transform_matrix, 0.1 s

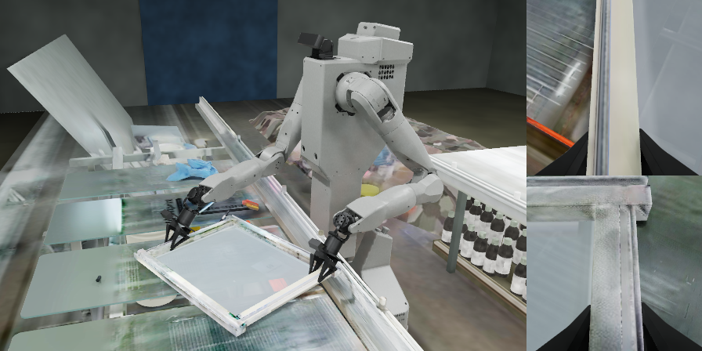R 759 85 23, 63 26 -73, 38 -92 0, 37. L 339 488 23, 63 25 -73, 38 -93 0, 36. Camera 977 1693 880, -33 -88 -34, -94 35 0
right matrix: 0.678 0.381 0.628 0.759 0.277 -0.924 0.263 0.085 0.681 -0.004 -0.732 0.023; gripper: 0.037
left matrix: 0.678 0.376 0.631 0.339 0.277 -0.926 0.255 0.488 0.681 0.003 -0.733 0.023; gripper: 0.036

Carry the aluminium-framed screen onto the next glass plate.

right matrix: 0.657 0.383 0.649 0.765 0.269 -0.924 0.273 0.088 0.704 -0.005 -0.710 0.049; gripper: 0.000
left matrix: 0.657 0.380 0.651 0.346 0.275 -0.925 0.262 0.490 0.702 0.007 -0.713 0.048; gripper: 0.000
